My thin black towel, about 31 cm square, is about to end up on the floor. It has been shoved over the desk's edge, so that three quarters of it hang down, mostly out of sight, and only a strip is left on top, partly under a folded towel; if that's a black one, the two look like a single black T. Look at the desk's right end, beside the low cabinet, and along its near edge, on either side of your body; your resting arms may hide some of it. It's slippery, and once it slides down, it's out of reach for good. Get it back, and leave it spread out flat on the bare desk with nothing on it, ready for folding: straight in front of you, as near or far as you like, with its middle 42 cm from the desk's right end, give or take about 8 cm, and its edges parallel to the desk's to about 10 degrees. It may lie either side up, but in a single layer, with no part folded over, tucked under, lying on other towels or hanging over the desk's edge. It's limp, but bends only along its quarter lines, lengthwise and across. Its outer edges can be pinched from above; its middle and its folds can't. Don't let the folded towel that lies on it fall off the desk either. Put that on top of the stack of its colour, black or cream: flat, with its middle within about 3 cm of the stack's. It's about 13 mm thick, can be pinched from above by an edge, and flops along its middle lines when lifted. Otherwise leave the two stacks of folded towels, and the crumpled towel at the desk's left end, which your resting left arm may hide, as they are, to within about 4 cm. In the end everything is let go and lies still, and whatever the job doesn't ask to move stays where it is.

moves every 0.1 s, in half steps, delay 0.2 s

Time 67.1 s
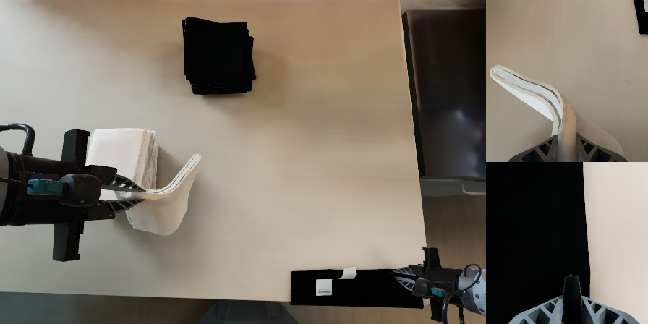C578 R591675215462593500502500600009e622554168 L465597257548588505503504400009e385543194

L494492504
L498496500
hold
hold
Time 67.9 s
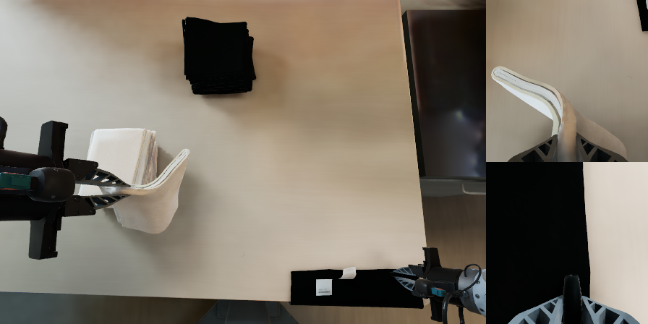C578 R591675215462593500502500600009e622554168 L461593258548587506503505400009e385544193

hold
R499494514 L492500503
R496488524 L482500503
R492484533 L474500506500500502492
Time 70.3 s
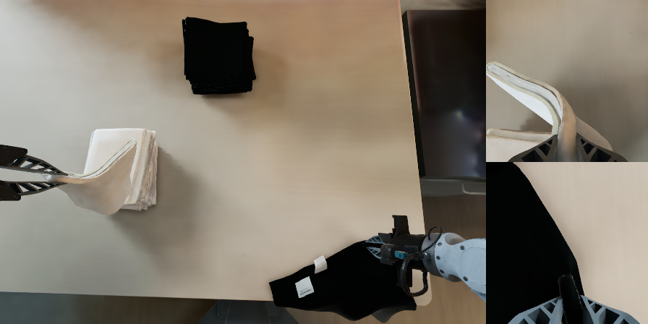C578 R573670233463593504504498600009e622555181 L439593262545589505497507400009e383546188

R469498512502498500492 L476502504
R473498512 L476502504500500500492
R471498512 L476502504
R471498514 L476504506500502502492
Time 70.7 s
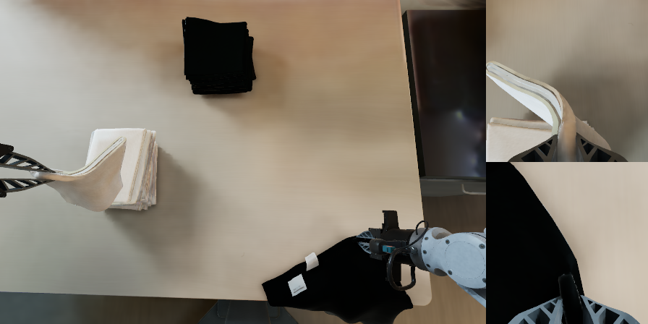C578 R568670236463593505504497600009e621556186 L434592263544590505497507400009e383546187

R469498512502500502492 L476504506
R469498512 L478504504
R473498510 L480504503
R473498512 L482506505
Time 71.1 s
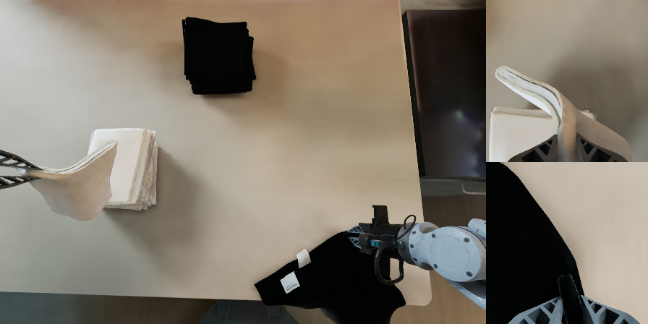C578 R562670239463593506504496600009e620556190 L429593264544590505495508400009e383546187

R471498512 L482510505
R469498512502500500492 L484512503500502500492
R469498514 L484512503
R471498510 L484512505e502490500
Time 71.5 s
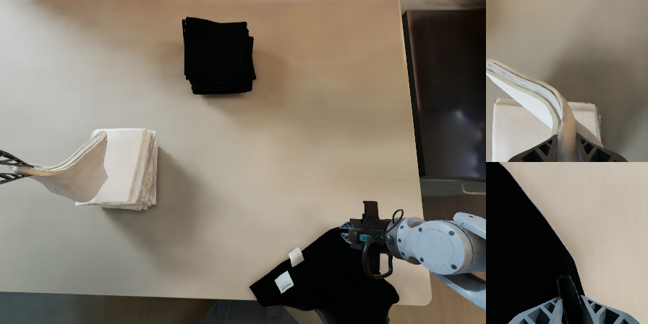C578 R557670241463593506505495600009e619557195 L426593265544590505495508401009e383546187

R473498512 L488516505e500490500
R473498512 L492516507
R471498514502500500492 L494518506502500498492
R471500516 L494520506
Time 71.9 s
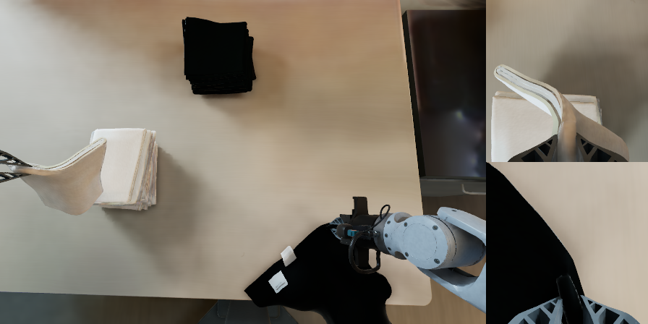C578 R552670243463593507505495600009e617558198 L423596266544590505494508401009e383545187

R471498512 L494520504
R473498512502498502492 L496522504500500498492
R473498514 L498524506
R473500514 L498526506500500496492
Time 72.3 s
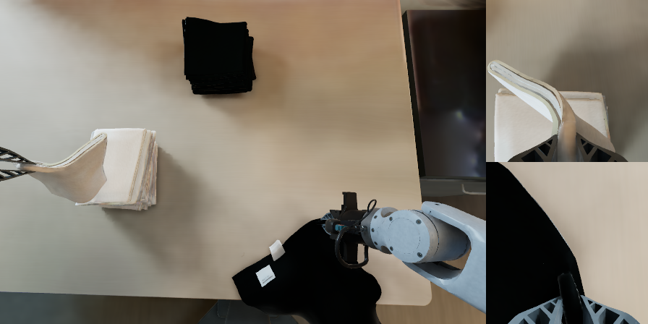C578 R546669246463593508505494600009e615559203 L422599267545589506494510401009e383546187

R473500516 L501526508
R475500514502500500492 L500524506
R475498514 L501522508500500498492
R473498512 L499522512
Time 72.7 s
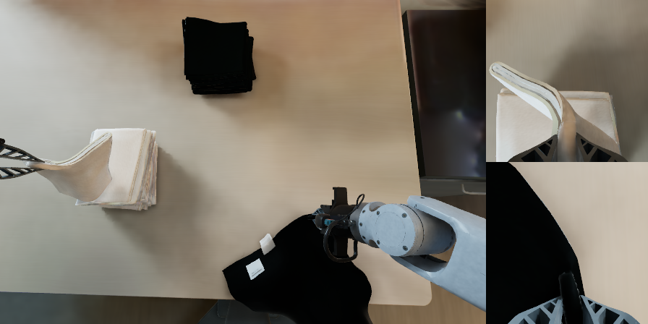C578 R541669249463592509505493600009e613560208 L422603269547588507494511401009e383546188

R471498516 L499524512500500498492
R473500516502500500492 L501524512502500496492
R477500514 L499522510
R479500513502500500492 L497522512
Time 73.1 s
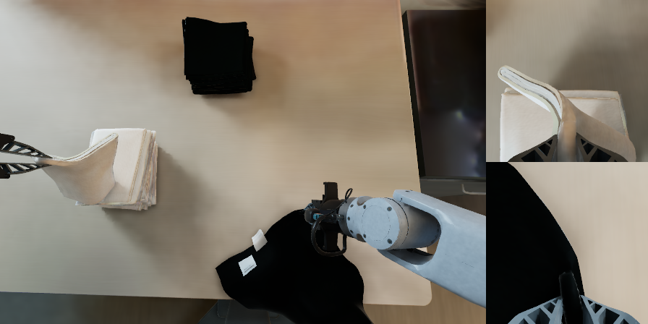C578 R536669252463592510505492600009e610561211 L422607272548587509494513401009e384546190

R477500520 L499522518500502498492
R477500520502502500492 L499522520
R477500520 L497524520500500498492
R481502521502500502492 L497524520502500496492
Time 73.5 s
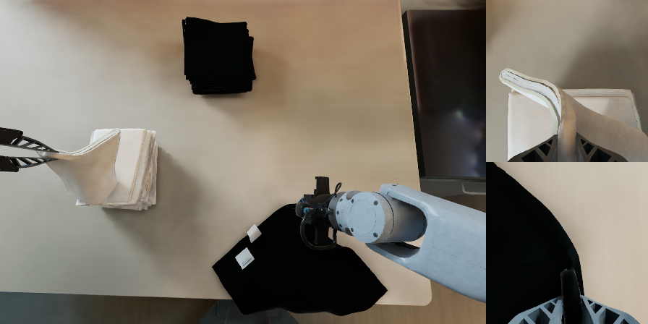C578 R532669255463592511506490599009e608562215 L421610275550586509493515401009e384545192

R486502525 L497524518
R490502525504502500492 L497524520500500498492e510490525
R488502523 L499522520e510490527
R492504525 L495522520500500498492
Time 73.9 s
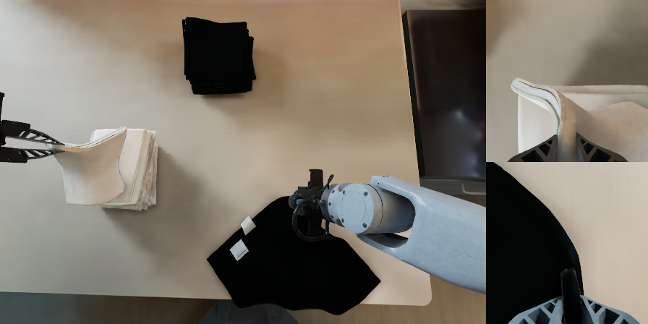C578 R529670260463592514507488599009e605563218 L421614279553584511494516402009e386545197

R496504528504500500492 L498522522
R498502528 L495526520500500498492
R498502526504502500492 L499524520
R500502528 L497524516500500498492
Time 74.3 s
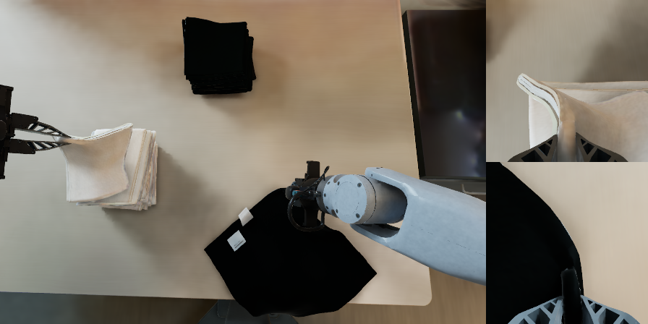C578 R528670266464592516508486599009e603564220 L421618284554583512494518402009e388544202

R504504528504502502492 L499524516
R506504528 L497524516500498500492
R508506528504502500492 L499522516502500498492
R506504524 L499520512
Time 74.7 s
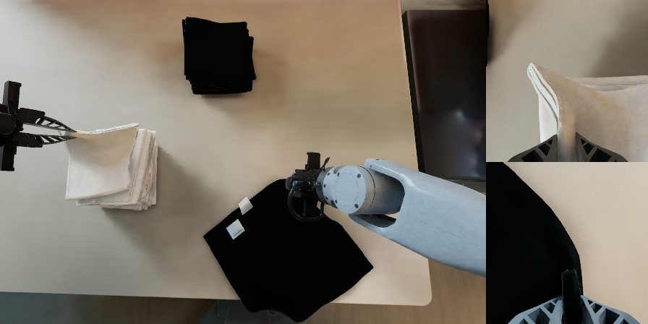C578 R529671271464591519509483598009e601565222 L420622288556582512494519402009e390545206

R506504522504500500492 L499520510
R506502524 L501520512
R506502522502502500492 L501520512
R506502522 L501518512
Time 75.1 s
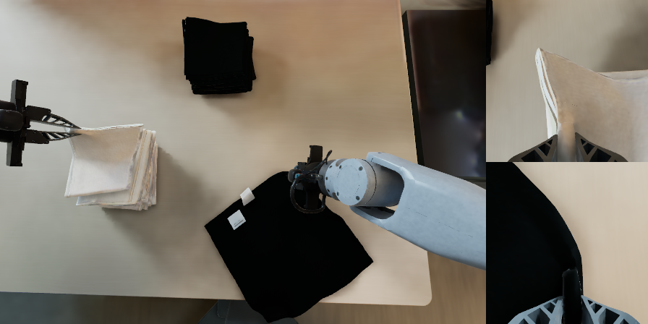C578 R530672276464591522510480598009e600565223 L420625291557581513494520402009e392546209

R505504518502502500492 L499516510500500498492
R505502518504500500492 L501514510
R503502512 L500514506
R503502512 L502510506
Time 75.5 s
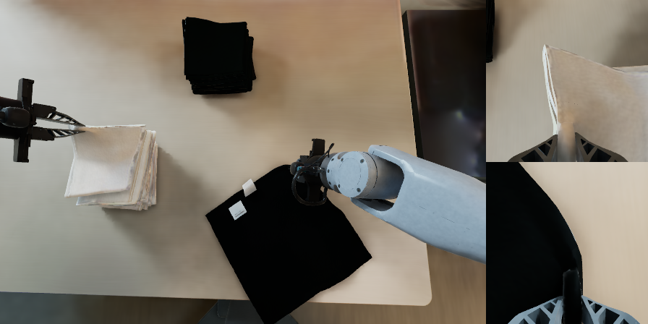C578 R532673281465591524511478597009e599566224 L420628293557581513494520402009e393548213

R503502510502502500492 L501510508
R503502510 L501510508
R503502510 L500510506
R503502510 L502510506
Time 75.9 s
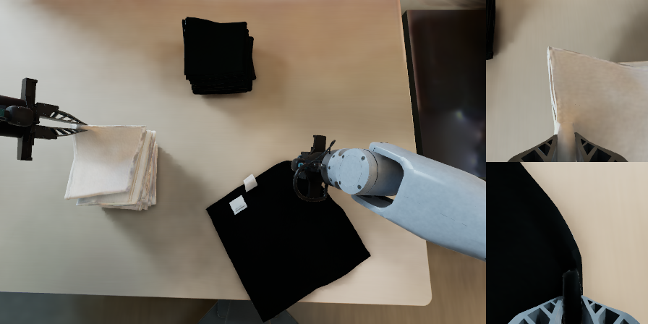C578 R533673283465590526511476597009e599566224 L419630294557581513494520402009e394549214

R503500508 L502508506
R500500506 L502508504502500498492
R501500508502500502492 L500508504
R501500508 L500508504
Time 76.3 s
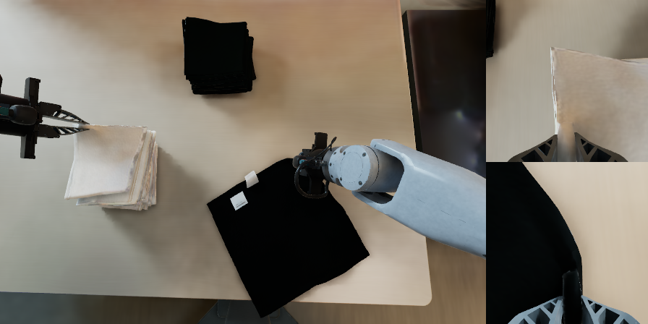C578 R533673285466590526511476596009e598566224 L419631295557581513494520402009e395550216

R503502508 L500508506
R503502508 L502506506
R500502506502500500492 L502508504
R502502506 L502508504
